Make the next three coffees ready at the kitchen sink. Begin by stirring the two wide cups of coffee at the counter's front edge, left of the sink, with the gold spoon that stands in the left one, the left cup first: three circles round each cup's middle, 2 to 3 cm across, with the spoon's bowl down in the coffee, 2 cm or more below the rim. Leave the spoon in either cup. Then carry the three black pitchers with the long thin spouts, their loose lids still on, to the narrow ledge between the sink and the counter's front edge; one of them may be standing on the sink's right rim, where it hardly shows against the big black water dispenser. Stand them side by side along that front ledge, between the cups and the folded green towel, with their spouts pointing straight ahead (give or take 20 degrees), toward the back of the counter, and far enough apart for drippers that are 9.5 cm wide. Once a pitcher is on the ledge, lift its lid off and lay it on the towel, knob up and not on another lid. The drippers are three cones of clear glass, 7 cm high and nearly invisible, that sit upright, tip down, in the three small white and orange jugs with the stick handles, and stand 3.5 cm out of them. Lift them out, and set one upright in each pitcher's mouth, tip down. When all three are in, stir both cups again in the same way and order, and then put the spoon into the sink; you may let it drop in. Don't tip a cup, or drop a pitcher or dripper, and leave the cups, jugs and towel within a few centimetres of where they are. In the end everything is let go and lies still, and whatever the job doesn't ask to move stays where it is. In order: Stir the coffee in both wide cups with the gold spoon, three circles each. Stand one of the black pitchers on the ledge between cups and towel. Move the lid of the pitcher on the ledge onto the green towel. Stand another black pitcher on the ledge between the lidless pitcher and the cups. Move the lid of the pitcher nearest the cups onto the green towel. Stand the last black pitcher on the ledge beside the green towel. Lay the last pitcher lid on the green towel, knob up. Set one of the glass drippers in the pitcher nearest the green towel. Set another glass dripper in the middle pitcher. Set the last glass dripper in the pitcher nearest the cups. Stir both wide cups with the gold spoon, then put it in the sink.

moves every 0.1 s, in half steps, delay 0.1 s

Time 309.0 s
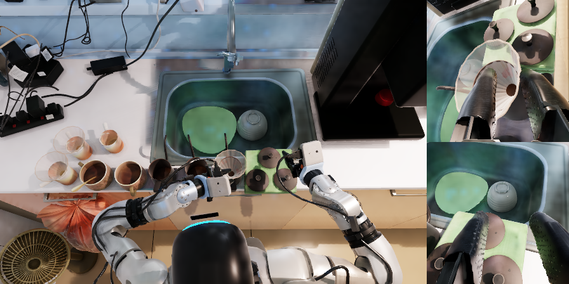C565 R553680331478548585597501525039e581657252 L509687315575549545520548415021e434667277

L406490503500464498500
L379494509502452498500
L363492511502446498500
L363488511504446496500
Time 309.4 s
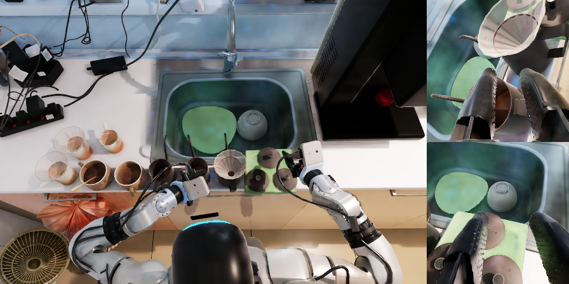C565 R553680331478548585597501525039e581657252 L489688316560551562540548422021e425663264

L363484513506446496500
L362482517506444494500
L360480521508444495505
L356480525508442495505
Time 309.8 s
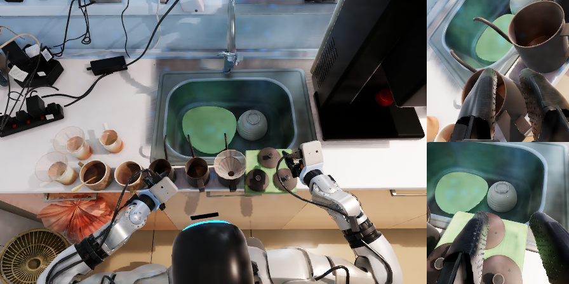C565 R553680331478548585597501525039e581657252 L463689316534552578563549440022e420651247

L354482525510440495500
L350482524510438495500
L342494520506438494500
L334500515502436498500
